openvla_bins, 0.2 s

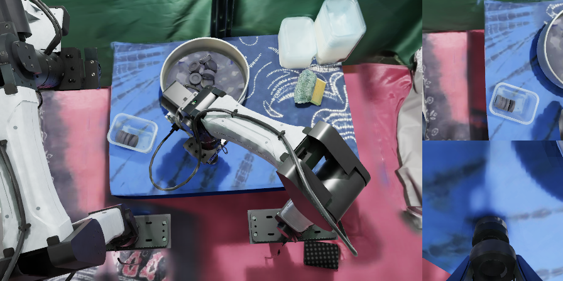R -3 23 839, 3 32 95, 65 -73 23, 30. L -259 -128 633, 0 -18 98, 100 -4 -1, 98. Camera 869, -1 -30 -95

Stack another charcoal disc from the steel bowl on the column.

129 131 132 128 128 128 66 128 128 128 128 128 128 255
